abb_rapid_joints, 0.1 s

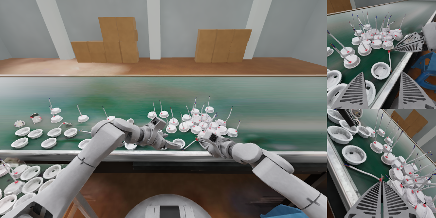R joints -82 -43 -13 -123 -9 -37 21, 429 -190 44, 77 28 -57, 61 -57 54, 1. L joints 61 27 23 -122 -9 64 -33, 391 -19 80, 47 -61 -64, -79 -61 0, 96. Base. Camera -118 24 617, 84 1 -54, 1 -100 0
T_ROB_R: MoveAbsJ [-81.9,-42.8,-13.2,-122.9,-8.6,-36.8,20.8], vmax, fine, tool0;
T_ROB_R: g_MoveTo 1.2;
T_ROB_L: MoveAbsJ [60.9,26.6,22.9,-122.2,-8.7,63.7,-32.9], vmax, fine, tool0;
T_ROB_L: g_MoveTo 96.0;
Set_base [0.0,0.0,0.0];

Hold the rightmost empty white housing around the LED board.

T_ROB_R: MoveAbsJ [-85.8,-46.3,-8.3,-123.3,-7.8,-29.4,21.2], vmax, fine, tool0;
T_ROB_R: g_MoveTo 0.0;
T_ROB_L: g_MoveTo 95.5;
Set_base [-0.1,0.1,0.0];
